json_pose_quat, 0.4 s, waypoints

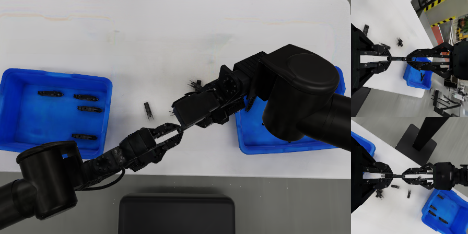R 399 -50 166, -17 28 -95, 86 51 0, 13. L 366 6 117, 40 -68 -61, -86 -51 0, 13. Camera 300 8 851, 14 0 -99, 2 -100 0
{"right": {"position": [0.399, -0.050, 0.166], "rotation": [0.142, -0.490, -0.857, -0.080], "gripper": 0.013}, "left": {"position": [0.366, 0.006, 0.117], "rotation": [0.219, 0.781, -0.444, 0.381], "gripper": 0.013}}

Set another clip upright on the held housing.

{"right": {"position": [0.395, -0.043, 0.154], "rotation": [0.144, -0.483, -0.860, -0.080], "gripper": 0.000}, "left": {"position": [0.367, 0.006, 0.116], "rotation": [0.218, 0.777, -0.449, 0.383], "gripper": 0.000}}
